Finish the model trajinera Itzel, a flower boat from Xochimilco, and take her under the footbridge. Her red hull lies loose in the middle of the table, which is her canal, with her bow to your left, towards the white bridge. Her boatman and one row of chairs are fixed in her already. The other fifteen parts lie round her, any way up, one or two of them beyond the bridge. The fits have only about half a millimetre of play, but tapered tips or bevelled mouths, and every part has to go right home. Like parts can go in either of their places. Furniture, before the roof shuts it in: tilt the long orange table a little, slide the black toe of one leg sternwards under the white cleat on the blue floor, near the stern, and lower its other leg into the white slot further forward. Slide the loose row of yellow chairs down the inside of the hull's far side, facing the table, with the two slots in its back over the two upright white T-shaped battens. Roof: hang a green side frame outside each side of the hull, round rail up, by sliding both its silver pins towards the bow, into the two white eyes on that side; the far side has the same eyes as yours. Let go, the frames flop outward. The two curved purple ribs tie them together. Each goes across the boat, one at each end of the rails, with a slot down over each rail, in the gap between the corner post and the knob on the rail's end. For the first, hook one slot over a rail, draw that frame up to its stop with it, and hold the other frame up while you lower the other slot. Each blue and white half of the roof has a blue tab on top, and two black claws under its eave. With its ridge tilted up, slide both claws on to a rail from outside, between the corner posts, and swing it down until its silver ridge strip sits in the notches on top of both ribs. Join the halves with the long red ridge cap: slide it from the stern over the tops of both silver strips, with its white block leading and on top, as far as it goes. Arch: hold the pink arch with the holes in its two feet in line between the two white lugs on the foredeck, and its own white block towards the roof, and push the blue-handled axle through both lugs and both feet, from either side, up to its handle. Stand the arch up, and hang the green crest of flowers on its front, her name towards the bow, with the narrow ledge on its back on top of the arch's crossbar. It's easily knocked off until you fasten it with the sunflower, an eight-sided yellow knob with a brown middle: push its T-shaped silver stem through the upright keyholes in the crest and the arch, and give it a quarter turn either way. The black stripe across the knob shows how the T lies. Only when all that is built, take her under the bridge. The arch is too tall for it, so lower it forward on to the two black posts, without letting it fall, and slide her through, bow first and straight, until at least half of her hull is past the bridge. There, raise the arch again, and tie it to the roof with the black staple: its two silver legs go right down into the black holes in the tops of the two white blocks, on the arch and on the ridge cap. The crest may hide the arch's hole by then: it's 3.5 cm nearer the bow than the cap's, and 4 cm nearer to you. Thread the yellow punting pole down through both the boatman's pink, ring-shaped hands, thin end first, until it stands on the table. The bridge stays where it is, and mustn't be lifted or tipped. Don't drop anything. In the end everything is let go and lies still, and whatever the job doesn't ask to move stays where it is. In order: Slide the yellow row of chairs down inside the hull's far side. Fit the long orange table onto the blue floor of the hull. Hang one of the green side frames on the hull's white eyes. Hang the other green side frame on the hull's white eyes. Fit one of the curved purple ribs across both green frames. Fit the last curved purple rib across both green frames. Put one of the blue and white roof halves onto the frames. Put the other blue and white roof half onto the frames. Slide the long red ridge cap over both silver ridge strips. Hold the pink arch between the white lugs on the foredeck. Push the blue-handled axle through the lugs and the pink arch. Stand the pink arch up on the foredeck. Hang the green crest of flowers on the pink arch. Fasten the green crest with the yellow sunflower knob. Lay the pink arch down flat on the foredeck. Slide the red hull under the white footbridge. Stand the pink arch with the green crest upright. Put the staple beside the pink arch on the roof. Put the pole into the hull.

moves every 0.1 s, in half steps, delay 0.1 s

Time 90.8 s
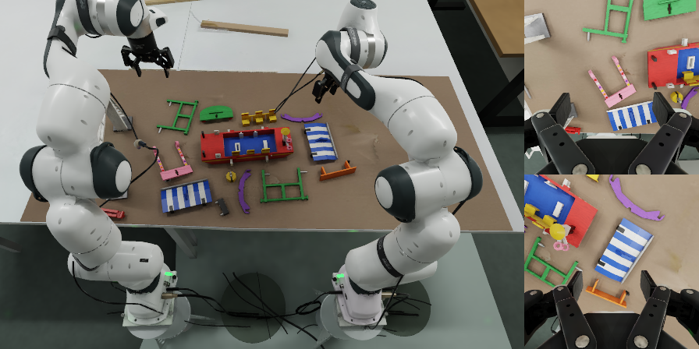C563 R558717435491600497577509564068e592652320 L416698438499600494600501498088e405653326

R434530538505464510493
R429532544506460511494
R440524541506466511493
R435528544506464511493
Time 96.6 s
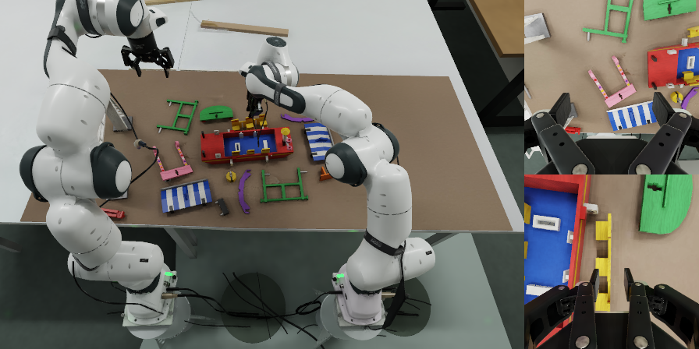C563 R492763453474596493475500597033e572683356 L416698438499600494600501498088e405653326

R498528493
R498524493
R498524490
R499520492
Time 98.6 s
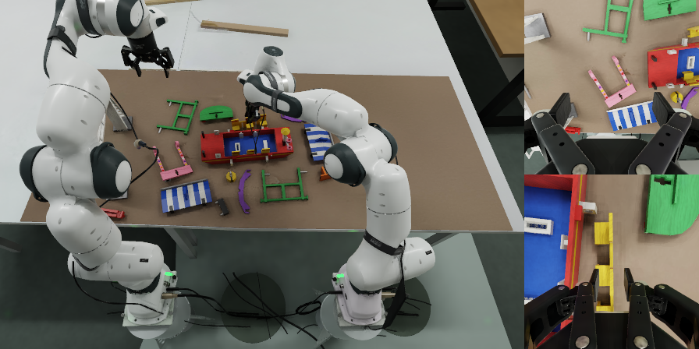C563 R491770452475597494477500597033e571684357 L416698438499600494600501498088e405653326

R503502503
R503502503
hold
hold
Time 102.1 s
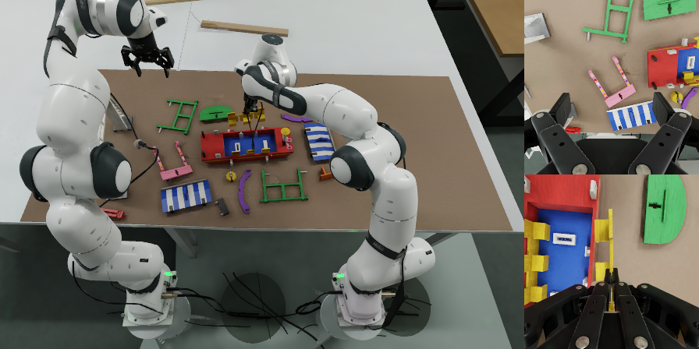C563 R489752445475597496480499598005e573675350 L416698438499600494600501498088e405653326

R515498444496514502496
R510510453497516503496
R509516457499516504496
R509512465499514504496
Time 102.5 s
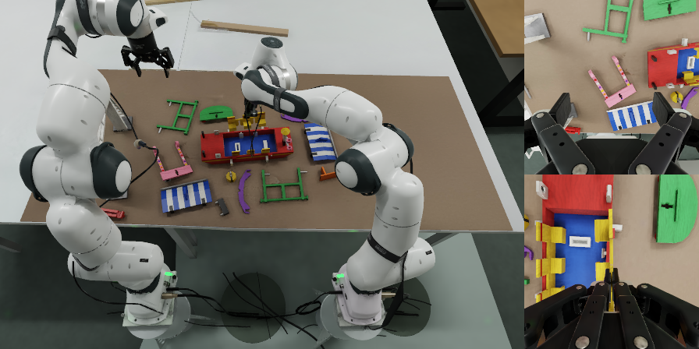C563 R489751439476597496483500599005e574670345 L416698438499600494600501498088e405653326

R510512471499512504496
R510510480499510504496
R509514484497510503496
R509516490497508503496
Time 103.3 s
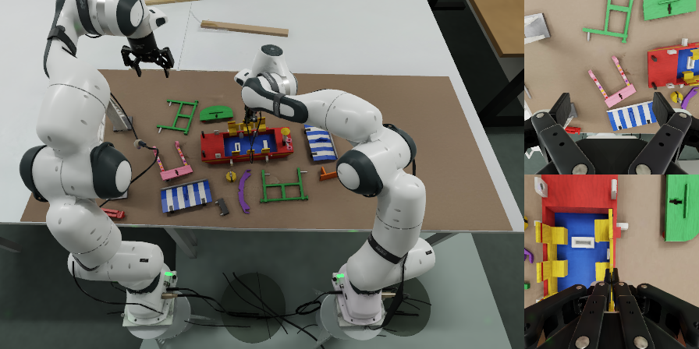C563 R490755437476597496485500599005e575668344 L416698438499600494600501498088e405653326

R505504494499508504496
R505504494499508504496
R505504494499508504496
R508502494499508501496
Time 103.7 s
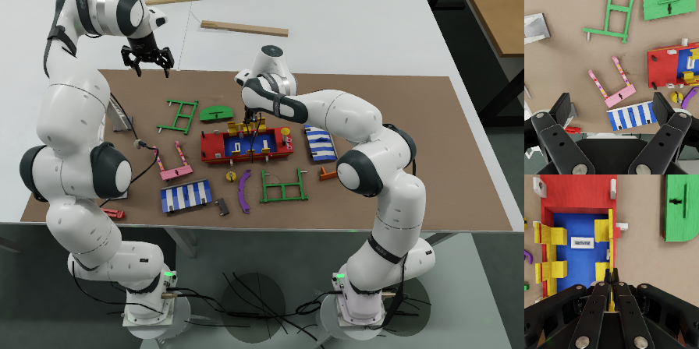C563 R490756437475597497486500599005e575668344 L416698438499600494600501498088e405653326

R509498492
R507494493
R504494493
R501496496
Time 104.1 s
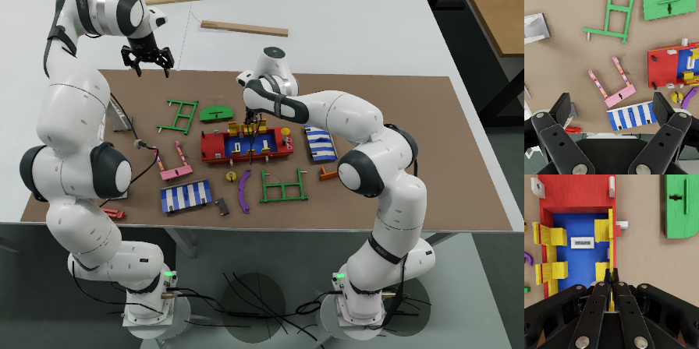C563 R490756436474597497489501599005e575668343 L416698438499600494600501498088e405653326

hold
hold
hold
R499502504
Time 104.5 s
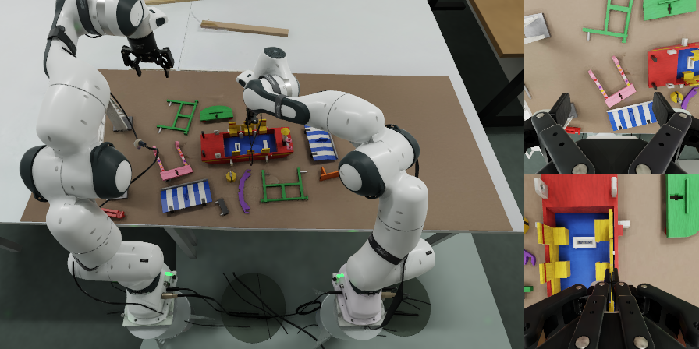C563 R491756436475597497489500599005e576667342 L416698438499600494600501498088e405653326

R497502503
R497502503
R497502503
R497502503
R497502503
R497502503
R497508503
R499512501
R500518503
R501522501499500501496
R501518501
R501514501
R500508500
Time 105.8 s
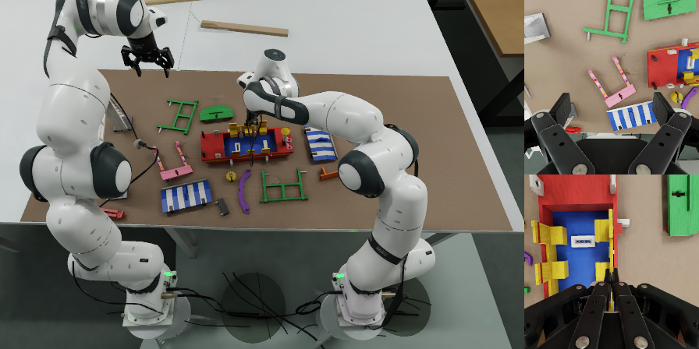C563 R491758436475597497490501599005e576667343 L416698438499600494600501498088e405653326

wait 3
R500504500
R500506500
R500508500
R500508500
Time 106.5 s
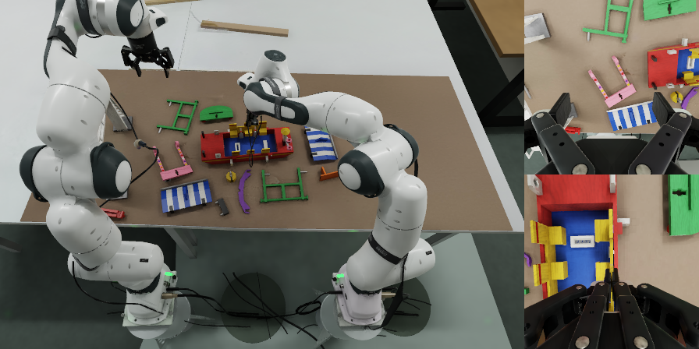C563 R491759436474597497490501600005e576668343 L416698438499600494600501498088e405653326

R500508500
R500508500
R500506500
hold
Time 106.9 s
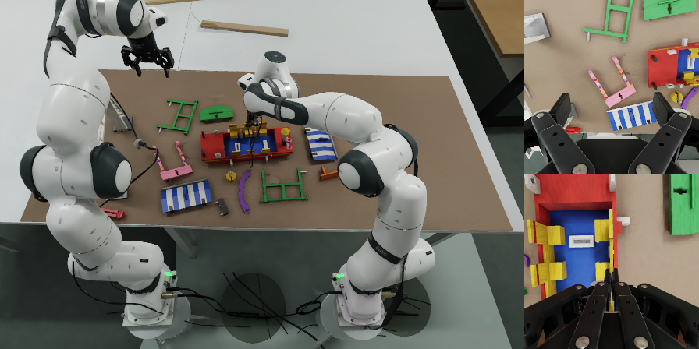C563 R491760436474597497491501600005e575668344 L416698438499600494600501498088e405653326

hold
hold
hold
R500506500
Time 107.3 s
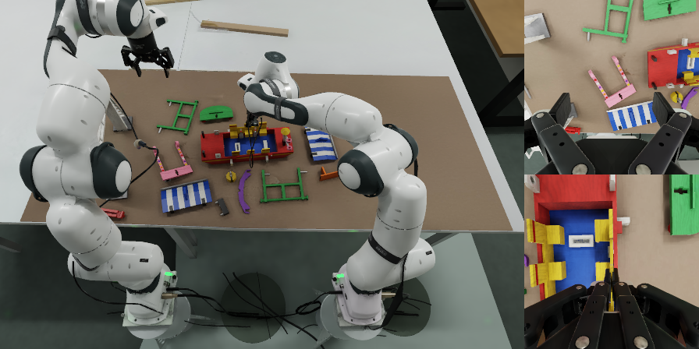C563 R491761436474597497490501599005e575668344 L416698438499600494600501498088e405653326

R499512501
R499520501
R500526500
R500526500
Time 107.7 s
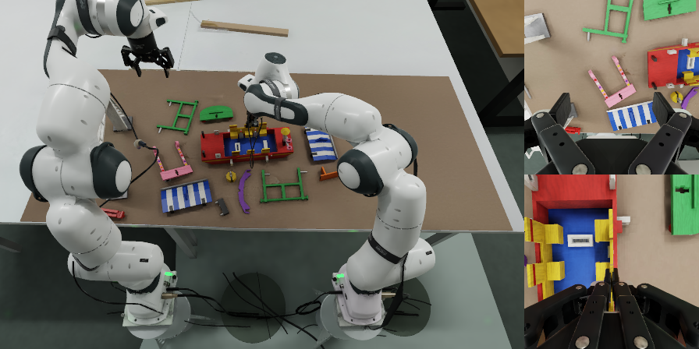C563 R491762436474596496490501599005e575668344 L416698438499600494600501498088e405653326

R500522500
R500520500
R500518500
R500512500
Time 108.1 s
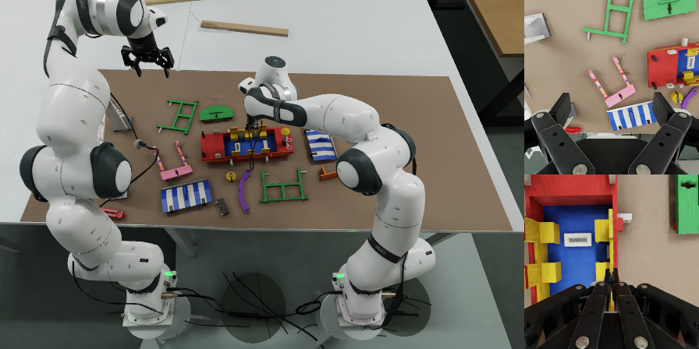C563 R491766436474596496490501599005e575669345 L416698438499600494600501498088e405653326

R500510500
R500510500
R500506500
R500504500
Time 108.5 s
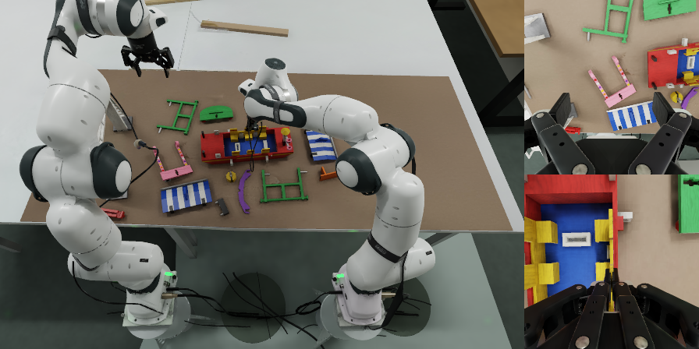C563 R491768436474596496490501599005e575670346 L416698438499600494600501498088e405653326

hold
hold
R500502500500500500514
R500502500500500500512
R500502500500500500512
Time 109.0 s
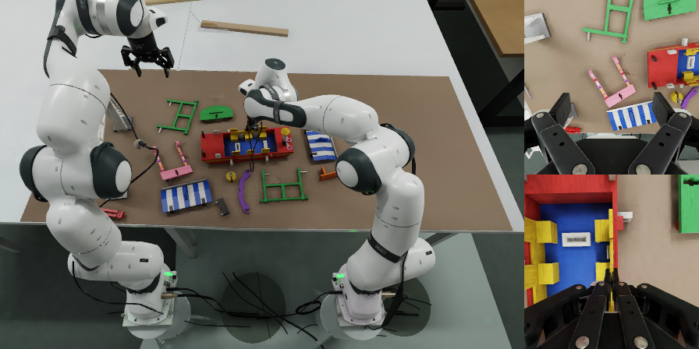C563 R491768436474596496490501599009e575670346 L416698438499600494600501498088e405653326

hold
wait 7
R504482501
R509464502
R514448502
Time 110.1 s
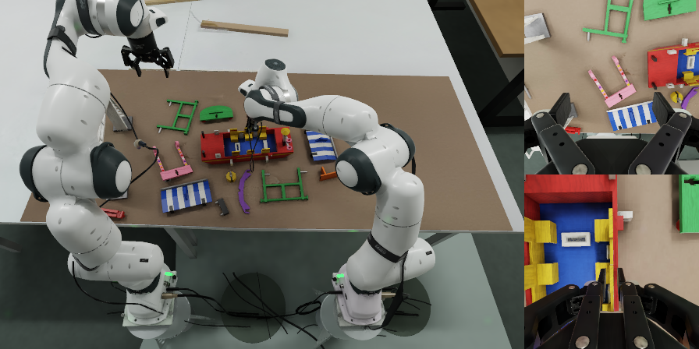C563 R491768437474596496490501599017e575670346 L416698438499600494600501498088e405653326

R518438497
R527424505
R532414515
R552410538494496498500
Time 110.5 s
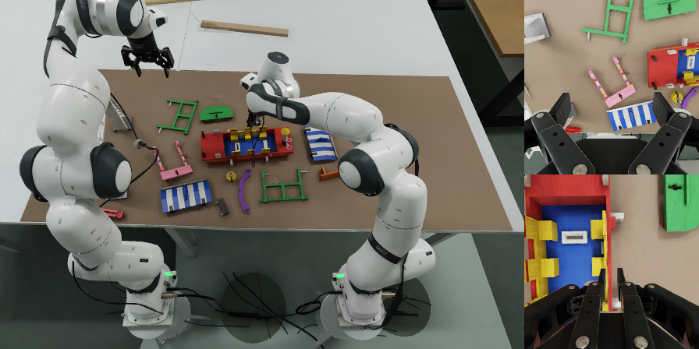C563 R493760439473596499490499600017e577668344 L416698438499600494600501498088e405653326

R567410557493496496500
R583434542491494495500
R592456523490492494500
R594478503488490492500
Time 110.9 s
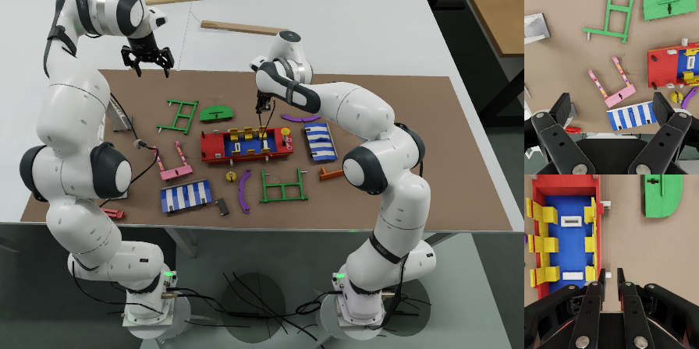C563 R503747446474597497488500599017e580667345 L416698438499600494600501498088e405653326

R566490492490492494500
R567490479488494495500
R573488469487494497500
R588486461487492497500
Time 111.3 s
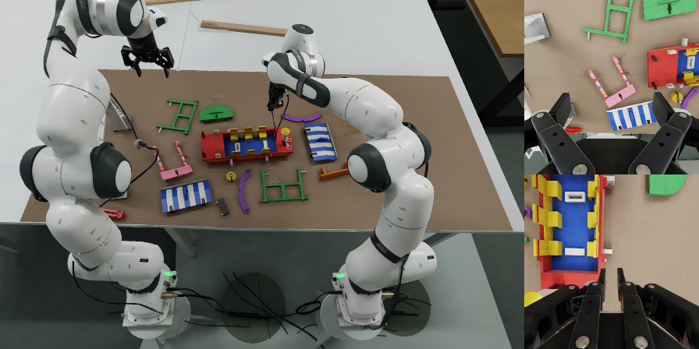C563 R514746447476597493485504599017e583667345 L416698438499600494600501498088e405653326

R573486463489494498500
R578488454489496501505
R580492448487496502505
R591494442487494502505
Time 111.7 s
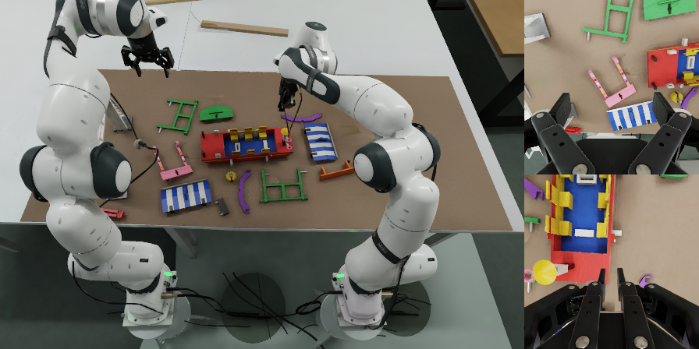C563 R525745445476596488482508598019e587665343 L416698438499600494600501498088e405653326

R575494449489496501500
R575494446489496504500
R576494442488498505500
R588494437488496508500
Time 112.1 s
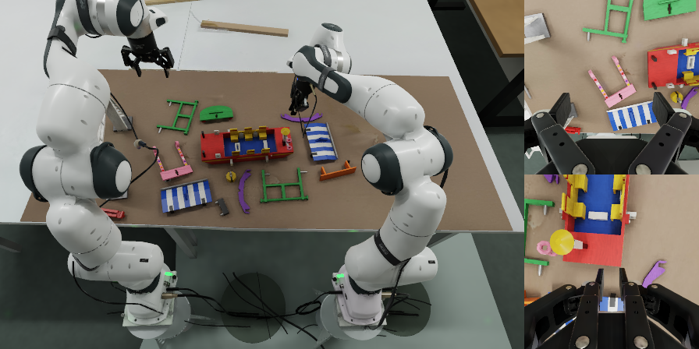C563 R536745441475595484479511597022e590662340 L416698438499600494600501498088e405653326

R572494446489498506500
R573494445491498508500
R574496440492498509500
R582498434492498512500
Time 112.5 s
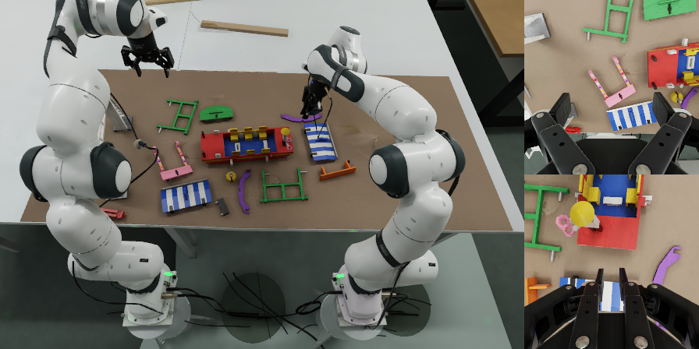C563 R547745437471594480477513597022e594659336 L416698438499600494600501498088e405653326

R564496442492500509500
R567496439494500510505
R568498435492500512505
R578500430494500513505
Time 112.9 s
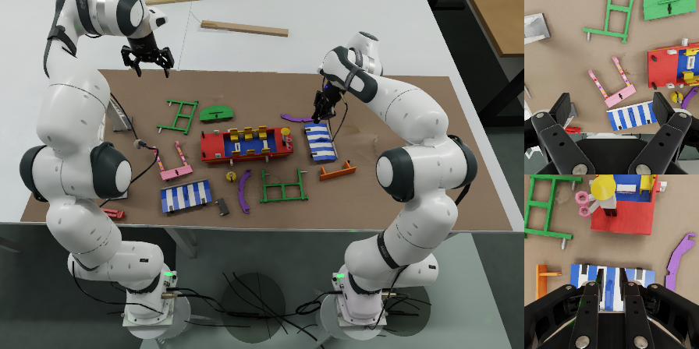C563 R557746432466592478476514596024e597656331 L416698438499600494600501498088e405653326

R561498440494500510500
R561500437495500512500
R561504434497500513500
R569508425497500513500
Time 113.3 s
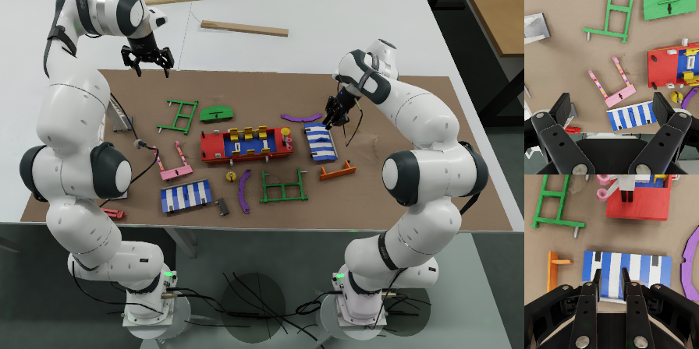C563 R568748426461589477475514596027e599654327 L416698438499600494600501498088e405653326

R554504436496500510500
R552506432498500509500
R551510427498500509500
R557516420498500509500
